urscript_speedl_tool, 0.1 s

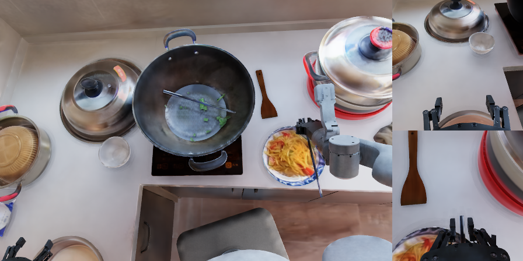R 233 821 307, -5 77 63, 100 0 8, 20. L -492 665 -42, 6 57 82, 100 -1 -6, 70. Camera 874, -12 93 34, 99 13 0

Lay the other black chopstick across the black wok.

speedl(in_tool([-0.008, 0.004, 0.013, 0.00, 0.00, 0.00]), a=5) # right
rq_move(183) # right
speedl(in_tool([0.000, 0.000, 0.000, 0.00, 0.00, 0.00]), a=5) # left
rq_move(0) # left
